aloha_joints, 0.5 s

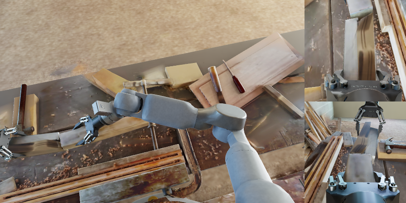R joints -2 73 -44 82 36 -26 -38, 436 246 161, -6 82 -56, 100 9 2, 67. L joints -44 -21 95 -67 -32 -19 75, 457 452 146, -2 -39 -92, -99 14 -4, 79. Camera 107 1 965, 45 -12 -88, -25 -97 0
[-0.772, -0.372, 1.650, -1.168, -0.551, -0.335, 1.315, 0.77, -0.036, 1.277, -0.772, 1.437, 0.629, -0.457, -0.668, 0.65]

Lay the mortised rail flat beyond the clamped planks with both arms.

[-0.643, -0.402, 1.674, -0.970, -0.589, -0.521, 1.277, 0.38, -0.084, 1.428, -0.822, 1.287, 0.587, -0.398, -0.610, 0.25]
